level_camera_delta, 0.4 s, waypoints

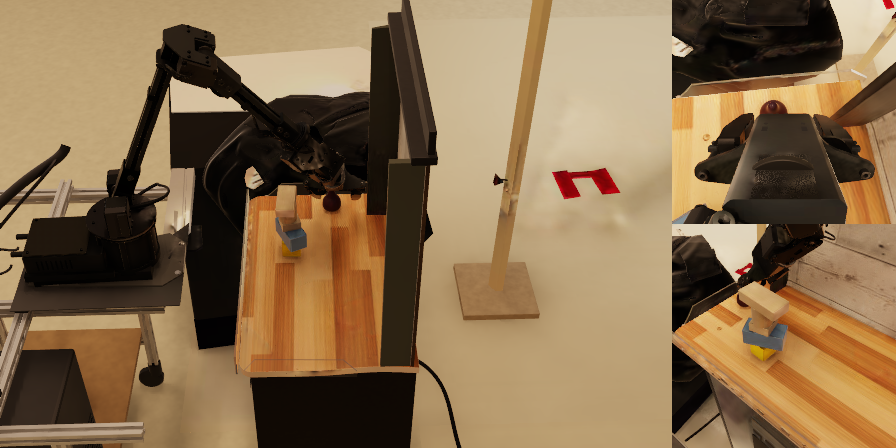R -3 907 1144, 7 79 61, 100 -2 -9, 50. Camera 966, 0 65 76, 100 0 0

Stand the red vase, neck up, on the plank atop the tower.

R492499515499500500501
